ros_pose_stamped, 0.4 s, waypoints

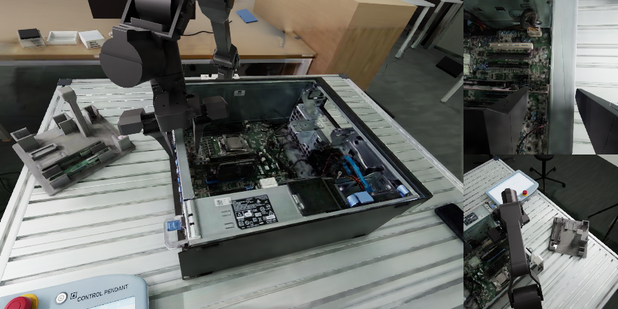R 471 159 151, 18 35 -92, 67 -73 -14, 45. Camera 710 349 483, -63 -24 -74, -47 87 13
pose: {position: {x: 0.4707, y: 0.1593, z: 0.1513}, orientation: {x: -0.917, y: -0.346, z: -0.151, w: 0.132}}
gripper: {position: 0.0452}

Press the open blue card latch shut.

pose: {position: {x: 0.4660, y: 0.1647, z: 0.1469}, orientation: {x: -0.917, y: -0.343, z: -0.152, w: 0.132}}
gripper: {position: 0.0450}
